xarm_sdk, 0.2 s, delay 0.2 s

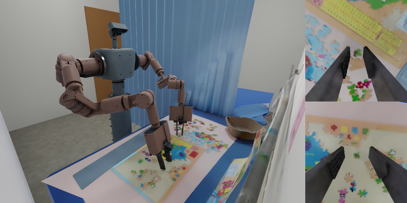R 625 -326 50, 30 0 -95, -1 -100 0, 50. L 556 -10 19, 14 -30 -94, -90 -44 0, 26. Camera 882 -820 557, -52 78 -34, 83 56 0
right.set_servo_cartesian([624.8, -325.9, 49.8, 180.0, -17.5, -0.3])
right.set_gripper_position(514)
left.set_servo_cartesian([556.4, -10.5, 18.9, 179.9, -19.3, -64.1])
left.set_gripper_position(273)

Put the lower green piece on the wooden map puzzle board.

right.set_servo_cartesian([624.7, -325.9, 49.7, 180.0, -17.5, -0.4])
right.set_gripper_position(521)
left.set_servo_cartesian([556.4, -12.6, 16.2, 180.3, -19.0, -64.5])
left.set_gripper_position(259)
